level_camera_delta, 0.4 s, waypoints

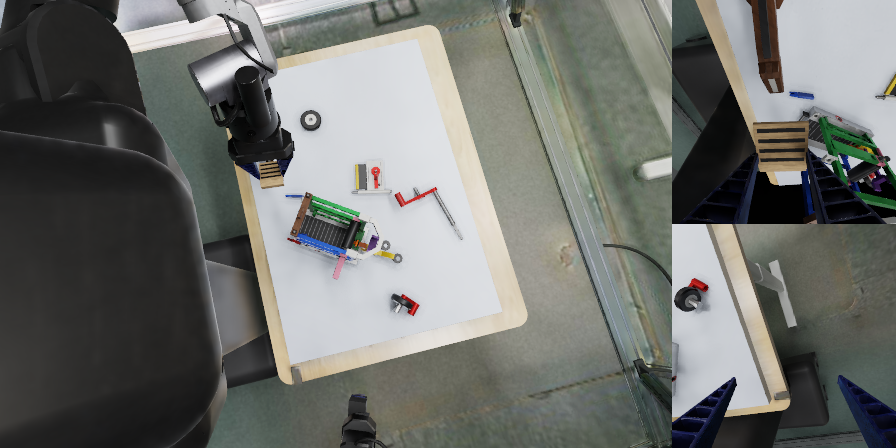R 47 843 -238, 20 96 20, -4 21 -98, 103. L -137 852 251, 4 97 -25, 99 -1 15, 47. Camera 995, 0 99 17, 100 0 0

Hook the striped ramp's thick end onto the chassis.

R500500500500500500501 L500517472499452500457
